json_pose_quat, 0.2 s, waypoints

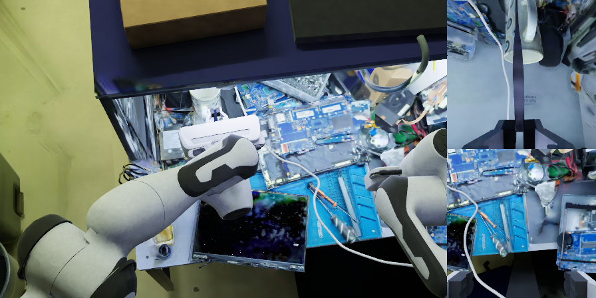R 327 -395 298, -2 2 -100, -3 -100 -2, 78. L 561 28 260, 97 12 -19, -12 99 0, 6. Camera 10 44 1548, 33 -2 -94, -7 -100 0
{"right": {"position": [0.327, -0.395, 0.298], "rotation": [0.011, -1.000, 0.013, 0.009], "gripper": 0.078}, "left": {"position": [0.561, 0.028, 0.260], "rotation": [0.634, -0.048, 0.771, 0.038], "gripper": 0.006}}

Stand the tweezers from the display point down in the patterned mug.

{"left": {"position": [0.563, 0.032, 0.274], "rotation": [0.644, -0.055, 0.761, 0.047], "gripper": 0.000}}
